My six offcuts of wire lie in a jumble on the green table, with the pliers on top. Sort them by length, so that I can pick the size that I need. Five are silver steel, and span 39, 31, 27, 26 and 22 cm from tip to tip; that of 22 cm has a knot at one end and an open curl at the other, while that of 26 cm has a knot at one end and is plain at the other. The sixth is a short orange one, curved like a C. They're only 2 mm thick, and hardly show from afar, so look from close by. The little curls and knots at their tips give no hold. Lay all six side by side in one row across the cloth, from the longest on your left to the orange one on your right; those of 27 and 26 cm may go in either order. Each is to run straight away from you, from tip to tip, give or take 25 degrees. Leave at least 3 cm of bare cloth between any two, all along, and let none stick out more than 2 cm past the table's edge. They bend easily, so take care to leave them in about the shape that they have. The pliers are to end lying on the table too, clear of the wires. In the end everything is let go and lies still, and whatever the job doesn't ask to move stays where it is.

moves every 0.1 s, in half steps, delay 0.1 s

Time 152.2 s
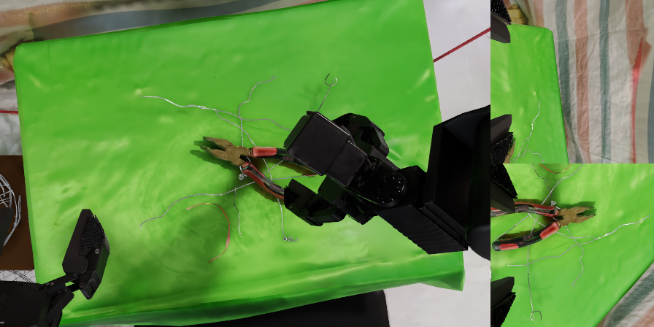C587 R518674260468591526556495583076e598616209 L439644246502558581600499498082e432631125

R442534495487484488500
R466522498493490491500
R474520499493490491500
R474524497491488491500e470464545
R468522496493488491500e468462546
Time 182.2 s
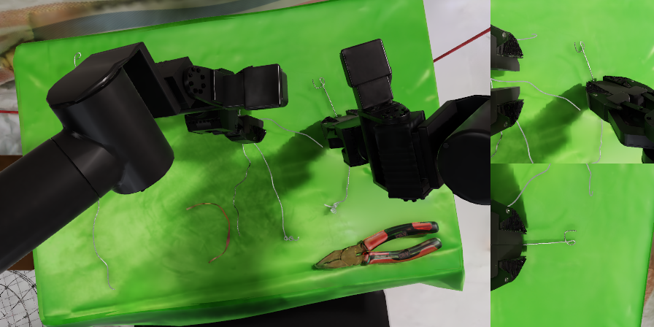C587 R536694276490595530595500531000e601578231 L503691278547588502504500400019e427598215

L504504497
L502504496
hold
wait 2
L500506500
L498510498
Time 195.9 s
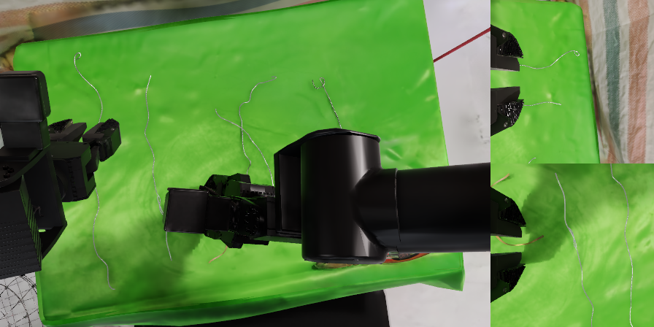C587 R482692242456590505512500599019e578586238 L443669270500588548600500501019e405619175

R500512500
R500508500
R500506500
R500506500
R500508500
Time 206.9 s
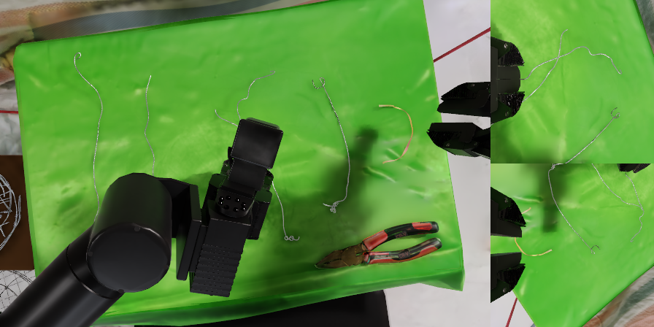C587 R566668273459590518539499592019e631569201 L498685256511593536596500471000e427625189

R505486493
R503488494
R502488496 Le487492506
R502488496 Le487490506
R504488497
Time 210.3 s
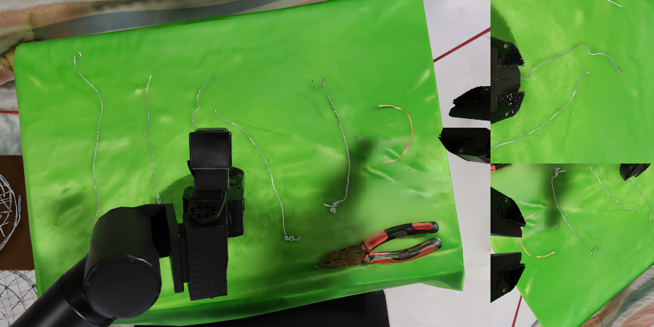C587 R568664271459590518539499592019e633567197 L487694255500592538600499501000e422628180

hold
L500500500500500500520
L500500500500500500520
L500500500500500500517
L500500500500500500507
hold
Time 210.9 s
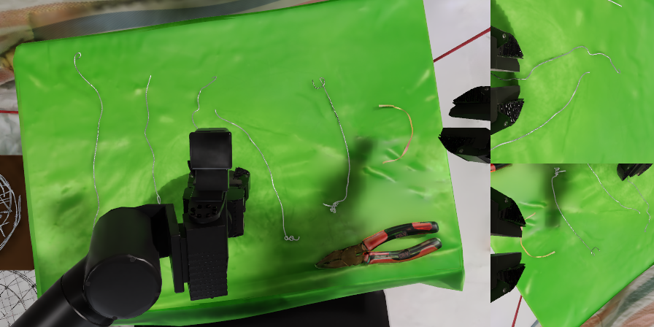C587 R568664271459590518539499592019e633567197 L487694255500592538600499501018e422628180

hold
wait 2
L504480499
L508458499
L528458504496492498500
L541466507494484497500
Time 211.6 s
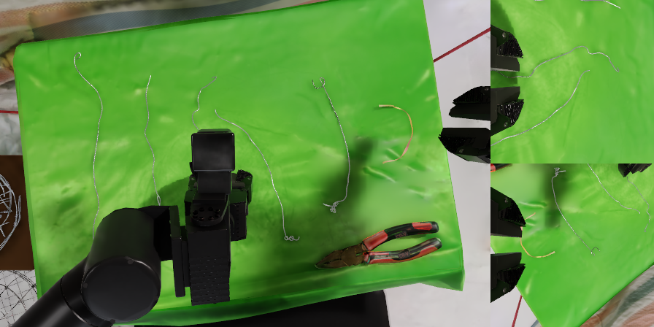C587 R568664271459590518539499592019e633567197 L488690254500593537600499502019e424628180

L556480503492480497500
L556490503492478499500
L538496501494486499500
L530500502494488499500e493470552
L524502505494484501500
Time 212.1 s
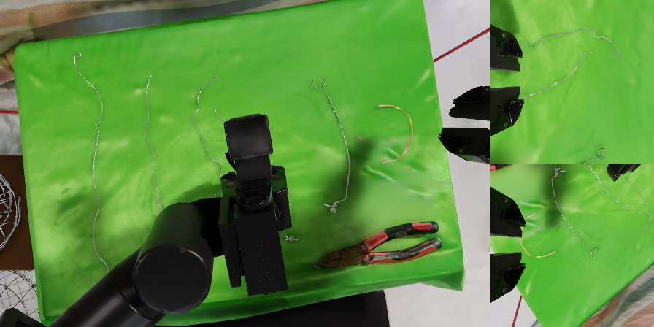C587 R568664271459590518539499592019e633567197 L500687254497595531598498518019e435629185

L521502507496486503500
L516500504498490502500
L512504504
L506510501e499484522
L508510501e497482524
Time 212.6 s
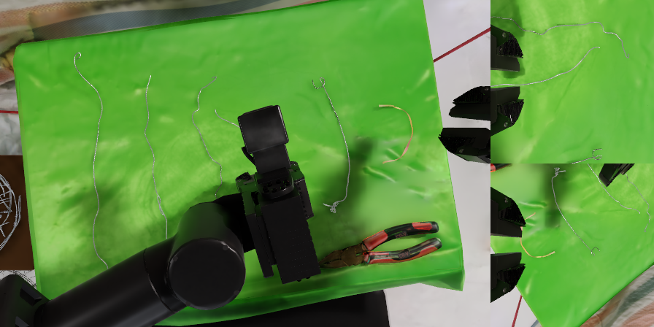C587 R568664271459590518539499592019e633567197 L505689254494596527596499528019e435623195

L501508506
L501510504
L506510503
L506506503e499484520
Le495484520
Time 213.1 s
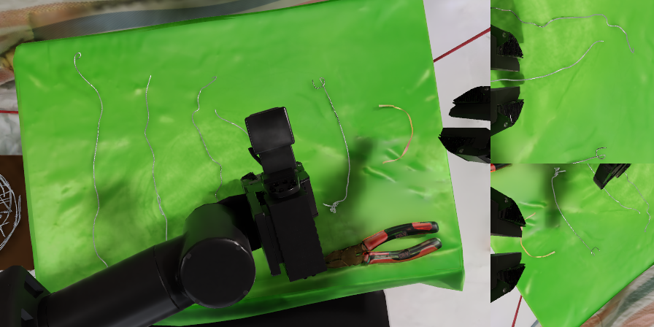C587 R568664271459590518539499592019e633567197 L507692254494596527596499527019e435622197

L495496505
L496498503
L496498501
hold
hold
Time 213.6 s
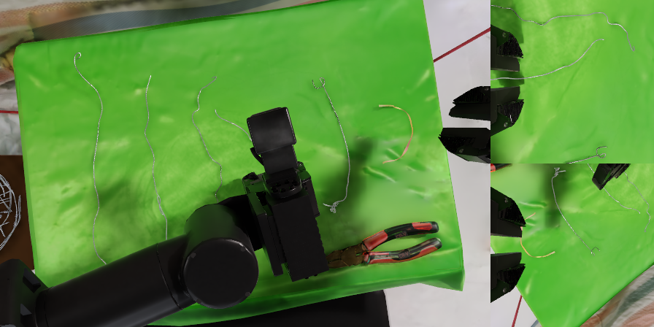C587 R568664271459590518539499592019e633567197 L507692254493596527596499527019e435620199

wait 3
L500506500
L500512502
L502512502
L504512501e500488514
L506512499e500486516
L502510502
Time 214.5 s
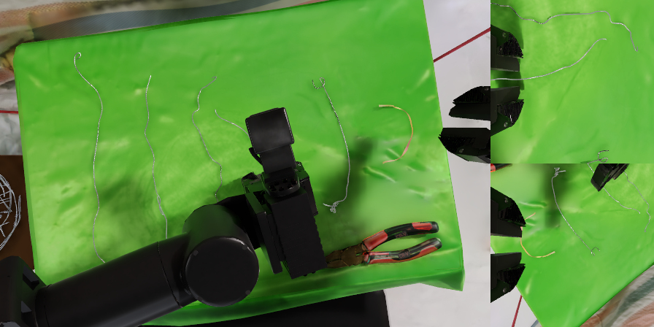C587 R568664271459590518539499592019e633567197 L507694254493596527596499528019e434619200

L500508502
L502508500
L504508501e500488512
L504508501e502486516
L500500500
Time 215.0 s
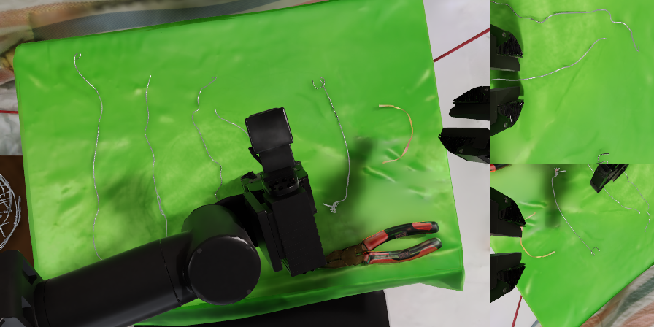C587 R568664271459590518539499592019e633567197 L507696255493596527596499528020e434617202

L500500500
hold
hold
L502502500500500500479
L502502500500500500479
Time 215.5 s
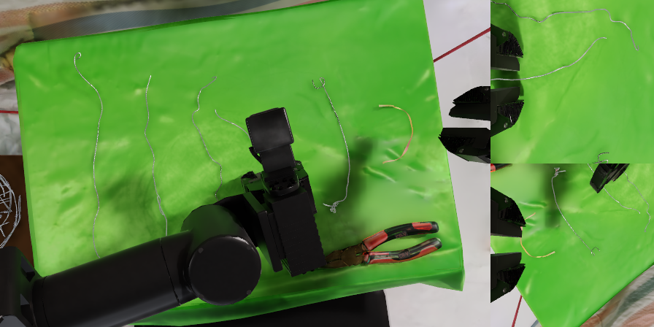C587 R568664271459590518539499592019e633567197 L507695255493596528596499527017e434616203

L500502498500500500486
L502504496
L502504496
L502504496
L502482496
L502462496
L502448502
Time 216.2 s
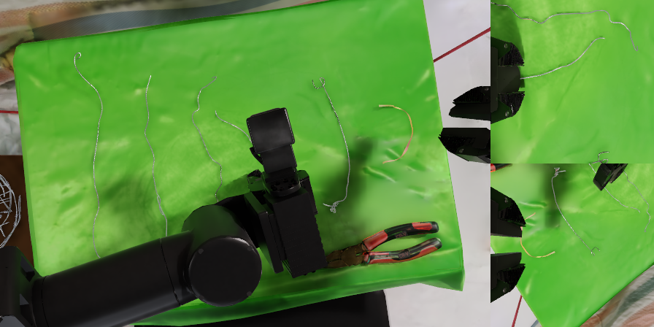C587 R568664271459590518539499592019e633567197 L507694254493596527596500527000e434615204

L499444510
L499466508e490478517
L499486506e494482513
L496496503
L498496502
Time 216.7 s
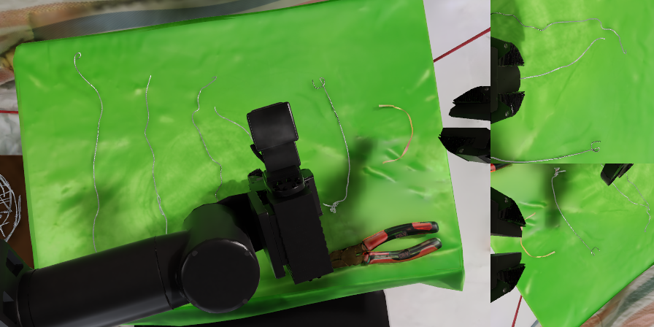C587 R568664271459590518539499592019e633567197 L507686254493596527596499527000e432612206

L499496504
L499498504
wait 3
L505496509501510494500
L508494517503520490500
L505492523506526489500
L509492523506528489500
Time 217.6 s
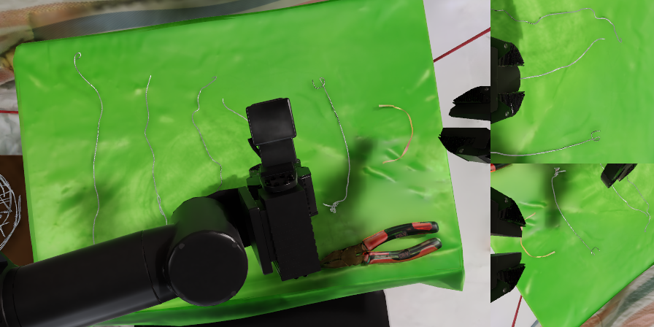C587 R568664271459590518539499592019e633567197 L508685257501596529598494518000e429610207

L507498521504528488500e474468515
L506502519504528488500e476470513
L500514518505522493500
L502522516503514494500
L501522508500510498500
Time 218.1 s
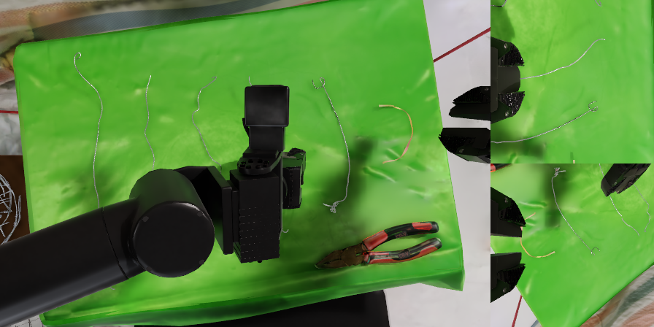C587 R568664271459590518539499592019e633567197 L511686262518594530598483495000e424605209

L499518506
L504516501
L502516498
L502516496
L503518494
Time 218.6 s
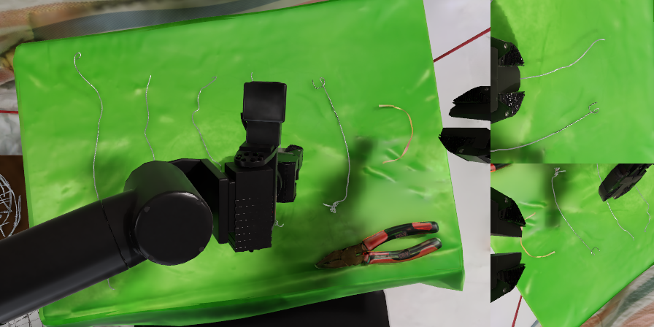C587 R568664271459590518539499592019e633567197 L511690263519593530598482492000e425605210

L505518495
L505516495
L504510497
L503506494
L503504494
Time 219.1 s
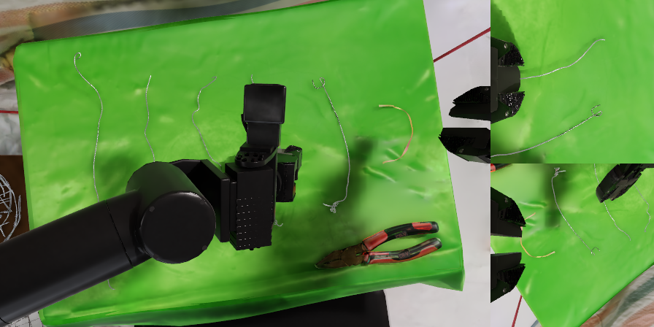C587 R568664271459590518539499592019e633567197 L511693263519593530598483492000e426605209

L503502494
L502502496
L502502496
L502502496
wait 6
L500500500500500500520
L500500500500500500520
L500500500500500500517
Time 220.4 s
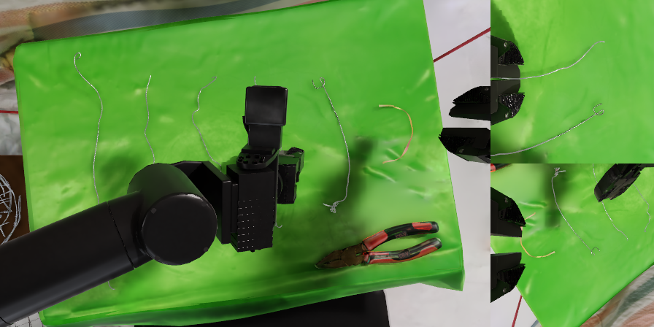C587 R568664271459590518539499592019e633567197 L511693263519593530598482492008e426606209

L500500500500500500507
hold
hold
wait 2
L498472500
L498444500
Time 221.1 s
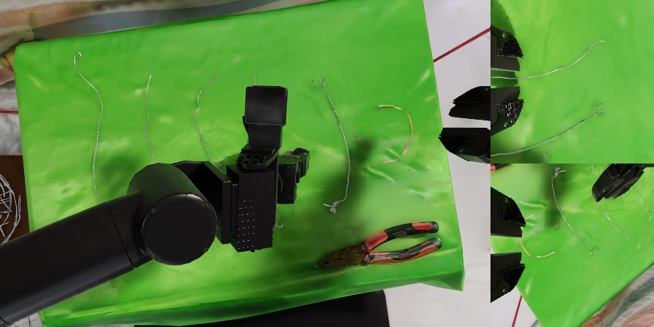C587 R568664271459590518539499592019e633567197 L511693262519594530598483492019e425605209

L475416503
L456404500
L432410497e429474475
L422418492e424476466
L415428487
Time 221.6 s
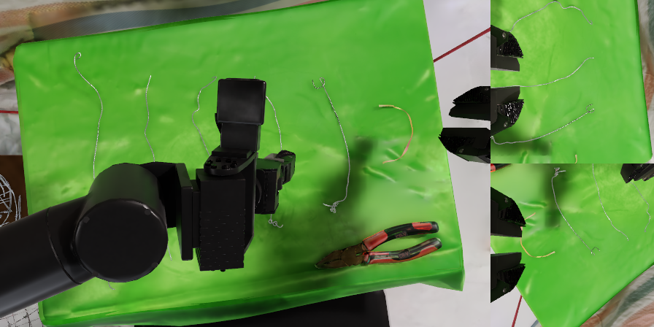C587 R568664271459590518539499592019e633567197 L502673260519594530598483491019e414599207

L415430485
L426436492
L438446494
L466468498
L487486504
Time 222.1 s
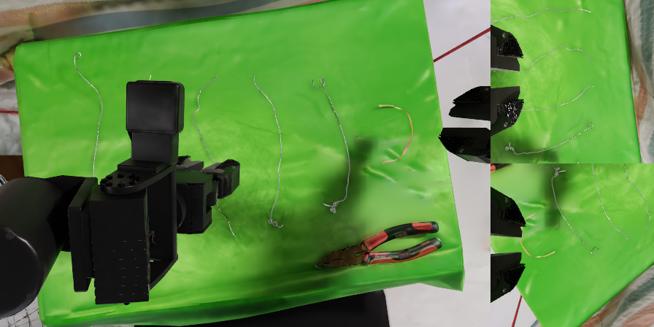C587 R568664271459590518539499592019e633567197 L485659256519594530598482492019e399592199

L500496502
hold
hold
hold
hold
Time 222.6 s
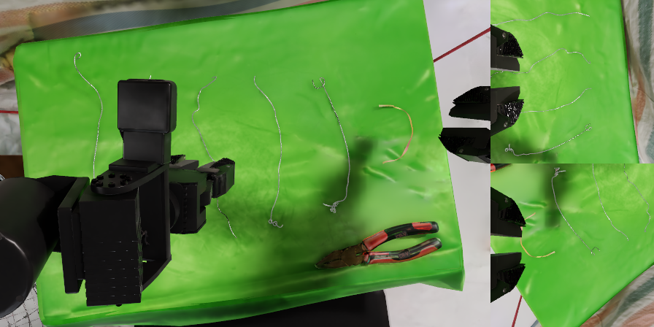C587 R568664271459590518539499592019e633567197 L484659256519593530598482492019e398591198

hold
hold
hold
hold
hold
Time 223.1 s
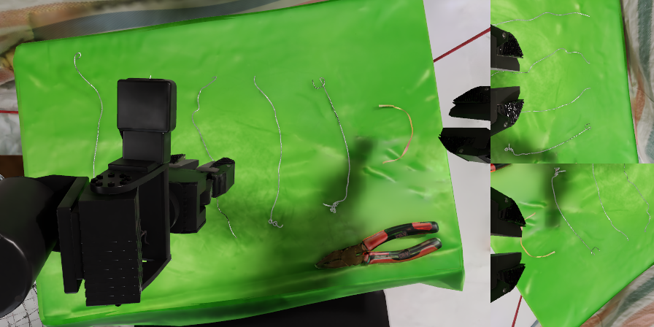C587 R568664271459590518539499592019e633567197 L484658256519593530598482492019e398591198

hold
hold
hold
hold
hold
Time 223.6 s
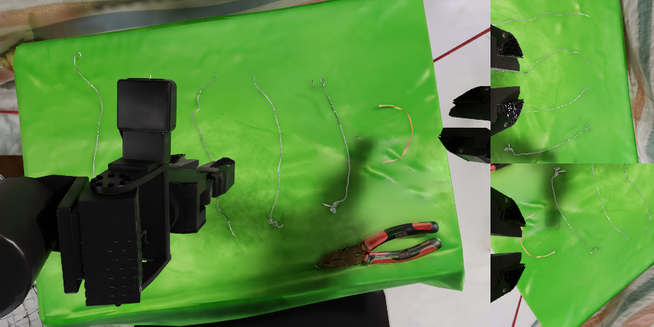C587 R568664271459590518539499592019e633567197 L484658256519593530598482492019e398591198

done
